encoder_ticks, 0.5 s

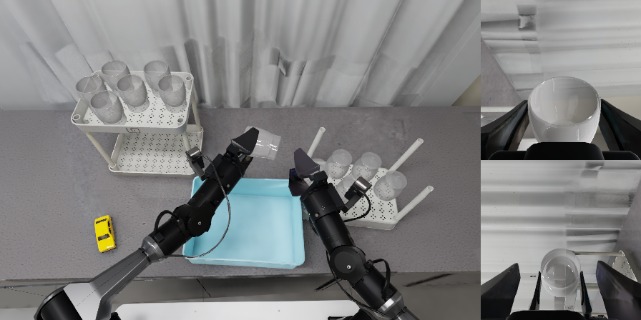R joints 35 57 -46 57 -18 34, 328 -141 297, 94 33 1, 2 -2 -100, 81. L joints -45 89 -74 -40 -17 -50, 391 -46 296, 81 -58 4, -6 0 100, 70. Camera 1 -8 852, 52 -1 -85, -2 -100 0
2449,2699,1526,2694,1849,2439,81,1540,3058,1212,1594,1849,1483,70

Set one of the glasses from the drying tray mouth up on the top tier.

2036,2564,1466,2397,2456,2534,82,1772,2947,1094,1845,2187,1613,60
